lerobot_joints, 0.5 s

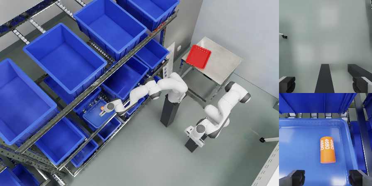R joints -12 57 -18 -70 -12 137 116, 710 -609 115, 4 -43 -90, -99 -12 1, 60. L joints 1 -38 -1 -158 -1 121 45, 337 247 314, 2 0 -100, 0 -100 0, 78. Camera 1040 332 2126, -32 -37 -87, -75 66 -1
{"right_j1.pos": -11.6, "right_j2.pos": 56.7, "right_j3.pos": -17.6, "right_j4.pos": -70.4, "right_j5.pos": -12.3, "right_j6.pos": 136.6, "right_j7.pos": 116.4, "right_grip.pos": 78, "left_j1.pos": 0.7, "left_j2.pos": -38.2, "left_j3.pos": -0.7, "left_j4.pos": -157.6, "left_j5.pos": -0.9, "left_j6.pos": 120.5, "left_j7.pos": 45.5, "left_grip.pos": 100}

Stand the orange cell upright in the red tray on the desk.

{"right_j1.pos": -13.8, "right_j2.pos": 65.7, "right_j3.pos": -19.7, "right_j4.pos": -64.3, "right_j5.pos": -13.7, "right_j6.pos": 142.7, "right_j7.pos": 116.2, "right_grip.pos": 85, "left_j1.pos": 0.7, "left_j2.pos": -38.2, "left_j3.pos": -0.7, "left_j4.pos": -157.6, "left_j5.pos": -0.9, "left_j6.pos": 120.5, "left_j7.pos": 45.5, "left_grip.pos": 100}
